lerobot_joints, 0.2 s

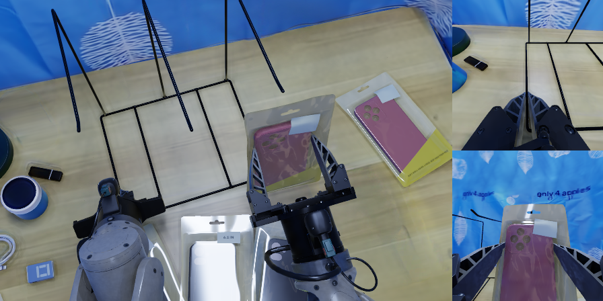R joints -115 -67 57 -110 -5 -27 -34, 369 -79 224, 96 13 26, 14 -99 0, 76. L joints 107 -85 -79 -106 -24 41 30, 404 178 10, 68 11 -73, 18 -98 1, 4. Camera 103 37 859, 39 -6 -92, -14 -99 0
{"right_j1.pos": -115.2, "right_j2.pos": -66.7, "right_j3.pos": 56.9, "right_j4.pos": -109.9, "right_j5.pos": -4.8, "right_j6.pos": -26.9, "right_j7.pos": -33.8, "right_grip.pos": 93, "left_j1.pos": 107.1, "left_j2.pos": -84.9, "left_j3.pos": -78.6, "left_j4.pos": -106.5, "left_j5.pos": -23.5, "left_j6.pos": 41.1, "left_j7.pos": 30.0, "left_grip.pos": 5}

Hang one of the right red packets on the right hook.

{"right_j1.pos": -114.2, "right_j2.pos": -66.7, "right_j3.pos": 56.9, "right_j4.pos": -109.8, "right_j5.pos": -4.2, "right_j6.pos": -27.5, "right_j7.pos": -32.9, "right_grip.pos": 44, "left_j1.pos": 107.0, "left_j2.pos": -84.8, "left_j3.pos": -78.5, "left_j4.pos": -106.5, "left_j5.pos": -23.6, "left_j6.pos": 41.1, "left_j7.pos": 30.1, "left_grip.pos": 0}
